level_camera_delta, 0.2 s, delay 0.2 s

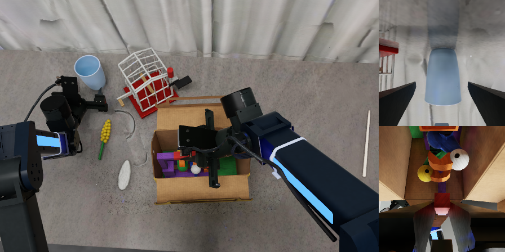R -19 655 203, -74 67 -2, 3 0 -100, 16. L -332 801 460, 7 42 91, -100 0 8, 83. Camera 873, -2 92 39, 100 2 0

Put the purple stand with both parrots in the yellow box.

R489518498500499503484 L500500500500500500501
